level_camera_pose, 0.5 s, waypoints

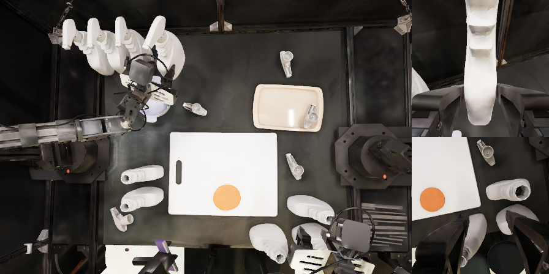R 202 603 -179, 0 93 37, 98 8 -18, 47. L -160 683 249, 37 41 84, 92 0 -40, 38. Camera 856, -7 100 7, 100 7 0
R550651205500593537598508482047 L460671312537541584592500460038

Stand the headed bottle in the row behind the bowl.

R562651194500599514598503478048 L453677324501541591600500499000
